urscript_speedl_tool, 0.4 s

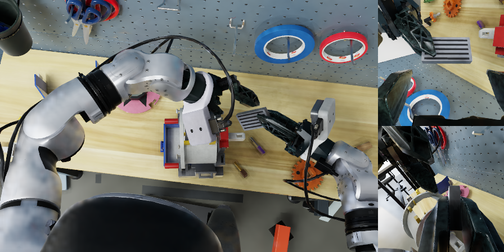R 138 602 161, -82 9 56, 53 48 70, 10. L 85 585 174, 73 68 -9, -68 73 2, 79. Camera 811, 0 97 23, 100 0 0

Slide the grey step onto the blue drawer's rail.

speedl(in_tool([-0.001, 0.001, 0.000, 0.00, 0.00, 0.00]), a=5) # right
rq_move(255) # right
speedl(in_tool([0.001, 0.000, 0.014, 0.00, -0.03, -0.01]), a=5) # left
rq_move(5) # left
